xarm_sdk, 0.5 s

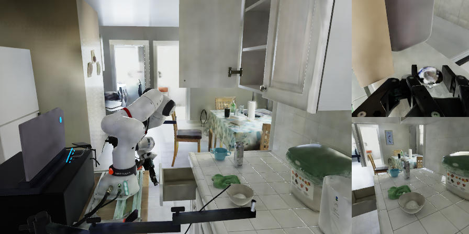R 159 273 -125, 30 -80 -52, 2 55 -84, 37. Camera 130 -1042 646, 12 96 -24, 99 -12 0
arm.set_servo_cartesian([158.6, 272.9, -125.0, -121.6, 10.4, -165.6])
arm.set_gripper_position(371)

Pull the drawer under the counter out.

arm.set_servo_cartesian([150.1, 271.6, -124.1, -120.5, 9.8, -165.8])
arm.set_gripper_position(1)
